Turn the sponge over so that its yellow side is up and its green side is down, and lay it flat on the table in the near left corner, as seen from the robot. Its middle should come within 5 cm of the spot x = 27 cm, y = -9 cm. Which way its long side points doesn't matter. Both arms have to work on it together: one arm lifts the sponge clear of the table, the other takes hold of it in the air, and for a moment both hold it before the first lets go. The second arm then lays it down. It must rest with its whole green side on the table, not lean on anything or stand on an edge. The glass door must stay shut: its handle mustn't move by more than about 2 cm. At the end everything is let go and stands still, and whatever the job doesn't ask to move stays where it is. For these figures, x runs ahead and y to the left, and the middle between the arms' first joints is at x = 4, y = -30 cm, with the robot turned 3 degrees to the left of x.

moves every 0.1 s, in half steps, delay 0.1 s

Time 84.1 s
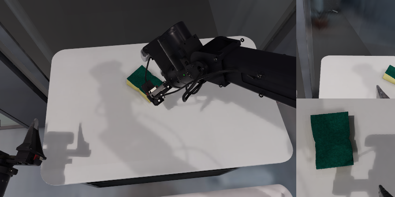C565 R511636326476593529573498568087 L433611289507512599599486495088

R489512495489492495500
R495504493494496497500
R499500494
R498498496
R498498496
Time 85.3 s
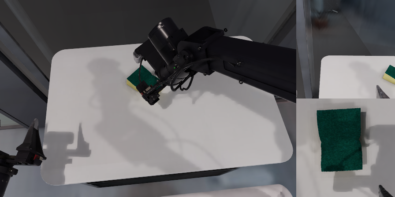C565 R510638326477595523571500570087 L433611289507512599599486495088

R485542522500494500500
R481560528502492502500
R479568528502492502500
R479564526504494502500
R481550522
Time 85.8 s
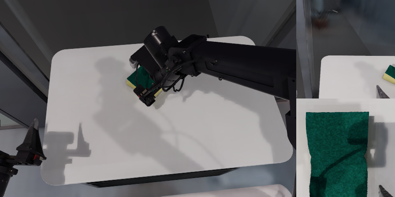C565 R506652330477595521567500574087 L433611289507512599599486495088

R484540518
R486524514
R491516511
R495506507502502502470
R497502506502502500470
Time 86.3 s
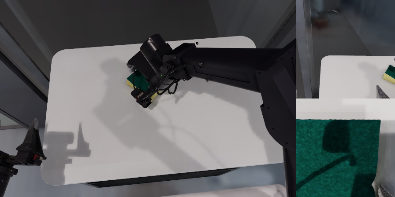C565 R504658333476595522567500575074 L433611289507512599599486495088

R498502502500500500483
R500502502500500500495
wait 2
R500502500500502500506
R500488500500502502500
R500476500498502504500
R500460496490508519500 L505500507496504496500
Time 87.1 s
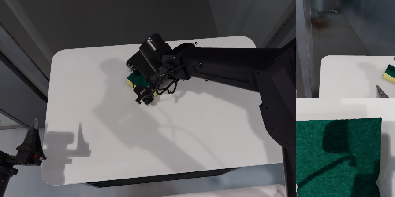C565 R504658333476595522567500574062 L433611289507512599599486495088

R496446498486514533500 L511502511493506489500
R495438495481520546500 L523494525491514477500
R493436491476524554500 L534484538488520466500
R489432487473524559500 L549480548483528456500
R486430486475526561500 L558480555480534447500
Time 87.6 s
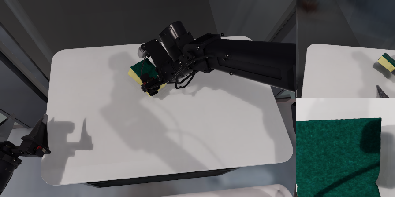C565 R504647331451586513572532562062 L438615294520524595594469488088

R486428482474526563500 L566482554476536443500
R486426482474524563500 L569482550474536443500
R484424482474524563500 L571484547474534443500
R484424480474524563500 L574488543472536442500
R484424478474524563500 L576488537472536442500
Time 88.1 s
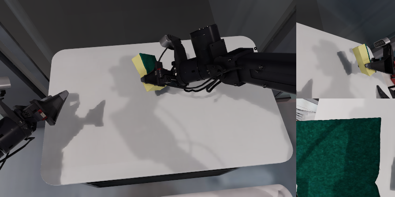C565 R503634326419558512558574534062 L452615306556530577565427481088

R484422480476526564500 L578484535472536442500
R482424480479524562500 L579486531471536442500
R480424480479524562500 L579486527470536444500
R478432481482520554500 L570486520474532449500
R479444488484520547500 L563484515477528455500
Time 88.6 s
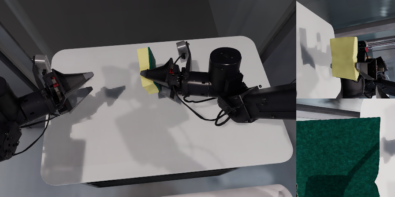C565 R499620319404516523518598505062 L472616316586512549517402494088

R482458496490516535500 L543484511486520468500
R488468501493512525500 L530484505491514477500
R496480504498506514500 L514488502497508488500
R500488502501504506500 L506492499501504494500
R502492502 L500494498
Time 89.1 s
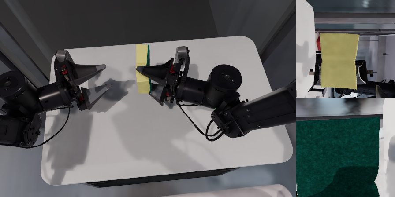C565 R496616318404503529502600497062 L479615317592501539501400501088

R502492502 L500496498
R500492500
R500492500
R500494500
R502496500
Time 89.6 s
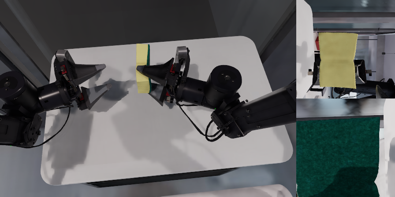C565 R496615318405502530502600498062 L479614317592500539500400501088

R500496500
hold
hold
L511500509
L520502518
L547502532504500500500
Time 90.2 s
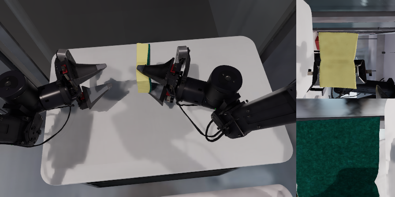C565 R496615318405502530501600499062 L480614318592500538500400500088

L566504542
L574504541504498502500
L568504538
L555504531
L543504525
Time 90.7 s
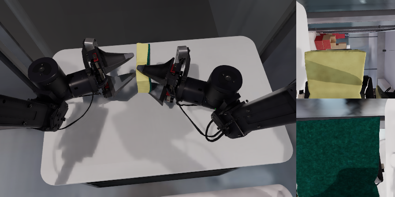C565 R496615318405502530501600499062 L497614326593499537500400497088

L528504519
L518504514
L509502509500496500470
L504502504500498500469
L502500504500498500482
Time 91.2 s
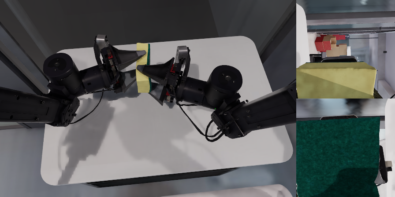C565 R496615318405502530501600498062 L501614328592499538500400498064

L502502504500498500495
L502502504500498500495
L502502504500498500495
L500500502500498502505
hold
hold
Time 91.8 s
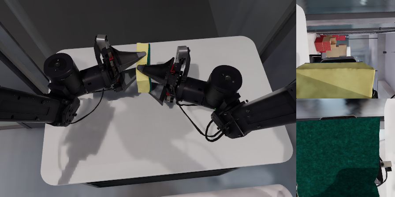C565 R496615319405502531501600498062 L501615328592499538500400498063

hold
hold
R500500498500498500527
R500500498500498500527
R500500500500500500515
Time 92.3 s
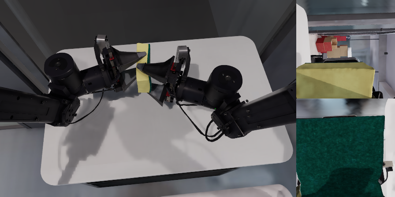C565 R496615318405501530501600499079 L501615329592501539502400498063

L500496498
L500496498
L500496500
L500496500
R510502499 L489498493
R519502496 L475500487
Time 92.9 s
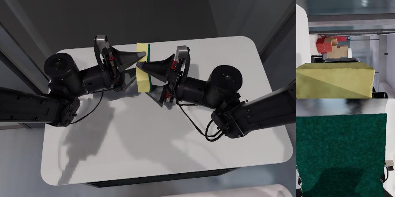C565 R496615318405502530501600499087 L501615328592501539501400498063

R538500488 L458504477500500514500
R555498480 L447506474499500528500
R561498477 L443516467497500542500
R561498477 L442530461494502552500
R545498481 L437542452491502561500
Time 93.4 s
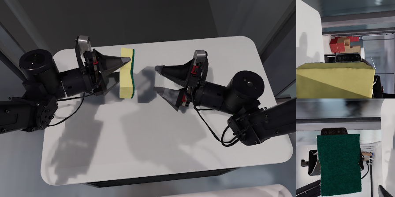C565 R509615315405502532501600499087 L488614322589521540524403497063

R528498485 L429550449490500567500
R511500491 L424554445491500574500
R503502494 L420556440491500575500
L421560438491500575500
L420562440491500575500
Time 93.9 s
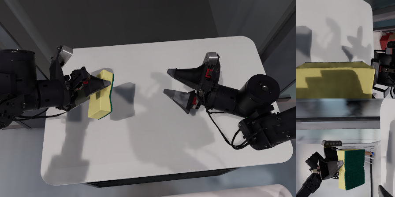C565 R513614314405501531501600499087 L473622311568562540567426502063

L426564443489500575500
L426568443489500575500
L430576445489500575500
L431578450491498575500
L442582459493498560500
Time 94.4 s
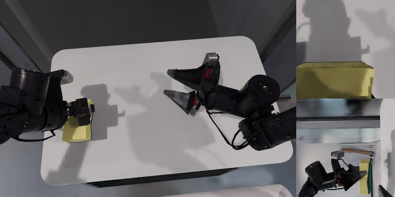C565 R513614313405501530501600499087 L458636299521591536597476504063

L448586466495498544500
L464572480497498524500
L479556491501498510500
L490542499
L492536499
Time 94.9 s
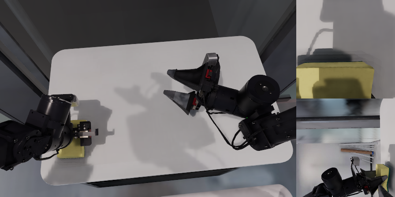C565 R513614313405501530501600499087 L450653293500594534600499504063

L492526499
L492520497
L493514495496500504526
L493510493496500504526
L495508491496500502516
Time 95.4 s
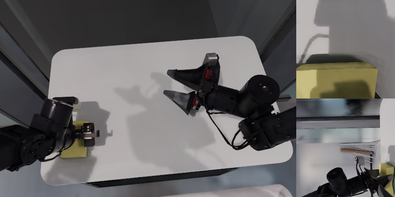C565 R513615313405501530501600499087 L450657294499593536600499504079

L495508491
L495506491
L497506494
L497506494
L497492494
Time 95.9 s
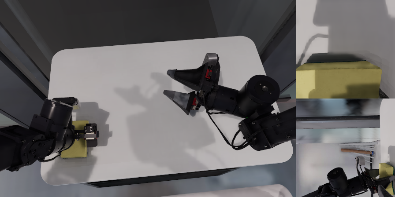C565 R513615313405501530501600499087 L450657294499594535600499504087

L498476496
L499446492
L500422486
L499416472
L499420460
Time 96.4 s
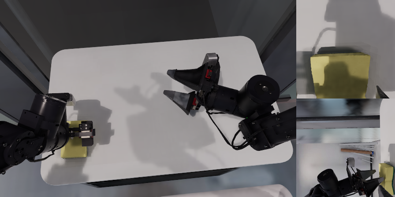C565 R513615313405501530501600499087 L449646292500594535600499504087

L496444461496498504500
L495466471496498504500
L496486485
L496492496
L498496502
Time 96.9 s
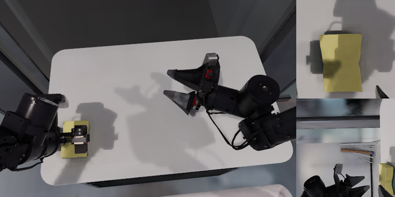C565 R513615313405501530501600499087 L449636285499595533600500503087

L498496504
L498496504
L498496504
L500496502
hold
hold
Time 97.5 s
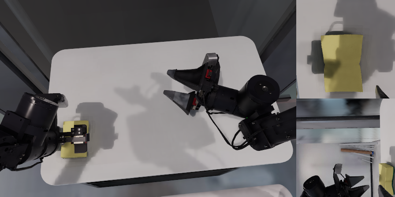C565 R513615313405501530501600499087 L449636286498594533600500504087

hold
hold
hold
hold
hold
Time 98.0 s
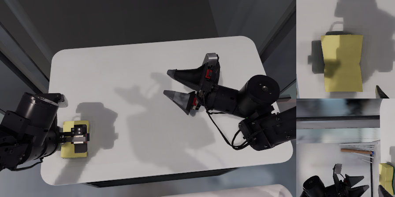C565 R513615313405501530501600499087 L449635286498594533600500504087

hold
hold
hold
hold
hold
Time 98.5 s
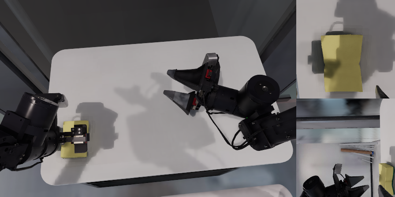C565 R513615313405501530501600499087 L449635286498594533600500504087

hold
hold
hold
hold
hold
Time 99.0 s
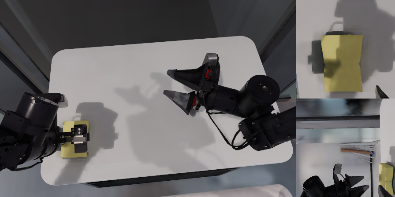C565 R513615313405501530501600499087 L449635286498594533600500504087

done
